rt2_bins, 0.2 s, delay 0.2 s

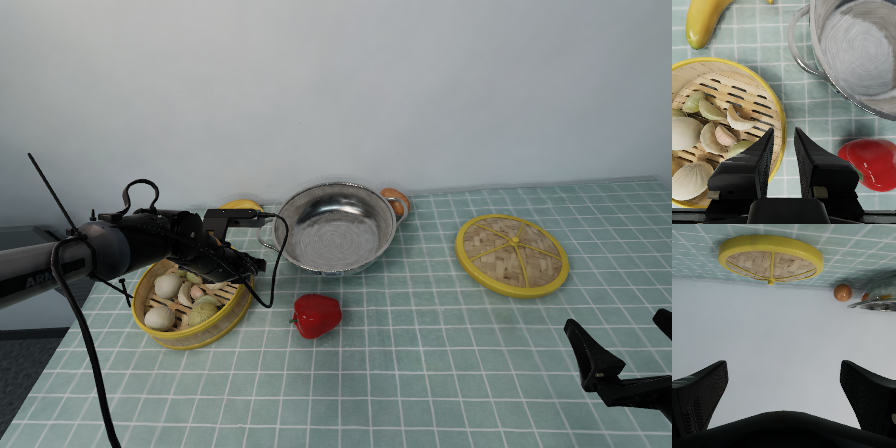R 185 -292 181, 97 3 -23, -5 100 -6, 99. L 353 242 87, 36 -2 -93, -8 -100 -1, 25. Camera 28 27 548, 69 5 -72, -1 -100 -7

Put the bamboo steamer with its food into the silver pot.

0 128 128 128 128 128 128 0 128 128 121 128 128 128 192
